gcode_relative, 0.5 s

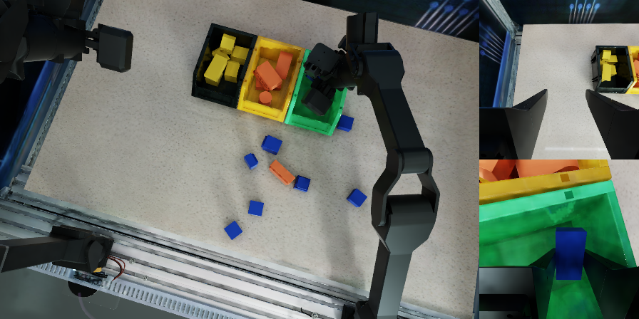R 543 -105 39, 30 29 -91, 92 -33 20, 28. L 394 323 262, 56 -1 -83, -2 -100 0, 49. Camera 150 0 750, 19 5 -98, 26 -97 0

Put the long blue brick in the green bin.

T1 G91 G1 X-1.6 Y0.6 Z0.2 A0.1 B0.1 C0.0 S20.2
T2 G91 G1 X0.0 Y0.0 Z0.0 A0.0 B0.0 C0.0 S50.4
